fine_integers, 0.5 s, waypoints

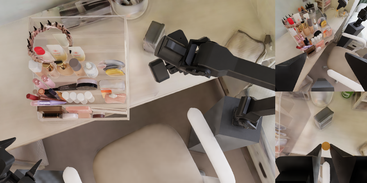R 232 -217 195, 45 4 -89, 11 -99 2, 17. L 94 258 292, 42 -65 -63, -84 -54 0, 86. Camera -53 5 1179, 22 -8 -97, -34 -94 0
23204,-21692,19452,-30430,-1806,-7227,1655,9426,25754,29178,22095,-12092,10480,8600

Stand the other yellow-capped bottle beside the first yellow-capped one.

19968,-32605,13278,-31003,3969,-7745,1237,9550,25557,28951,22240,-12215,10209,8600
